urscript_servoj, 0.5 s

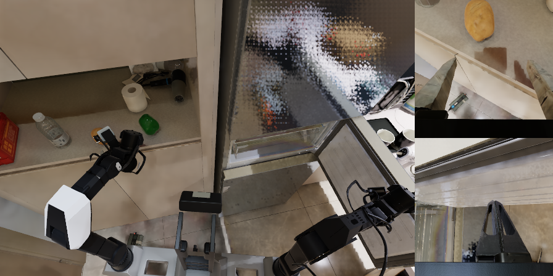R joints -64 80 -59 11 12 32, 200 -622 294, 50 -64 -59, -86 -25 -46, 0. L joints -19 83 -78 39 53 -43, 330 352 349, 63 60 -50, 69 -72 0, 89. Camera -94 -30 1048, 57 4 -82, 6 -100 -1
servoj([-1.1238, 1.4040, -1.0246, 0.1962, 0.2172, 0.5603]) # right
rq_move(255) # right
servoj([-0.3256, 1.4411, -1.3644, 0.6752, 0.9235, -0.7502]) # left
rq_move(29) # left

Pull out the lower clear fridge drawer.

servoj([-0.9177, 1.4242, -0.8620, -0.0337, 0.2382, 0.7096]) # right
rq_move(172) # right
servoj([-0.2397, 1.4659, -1.3810, 0.6463, 0.8932, -0.7202]) # left
rq_move(26) # left
